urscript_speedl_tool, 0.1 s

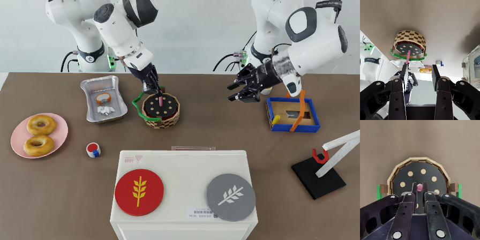R -55 766 690, 43 90 -5, -8 -2 -100, 10. L 190 679 618, -69 72 9, -1 12 -99, 40. Camera 887, 2 80 59, 100 -3 0

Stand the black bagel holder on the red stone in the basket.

speedl(in_tool([-0.018, -0.002, 0.038, 0.00, 0.00, 0.00]), a=5) # right
rq_move(255) # right
speedl(in_tool([0.079, -0.023, 0.006, 0.58, 0.69, 1.21]), a=5) # left
rq_move(139) # left
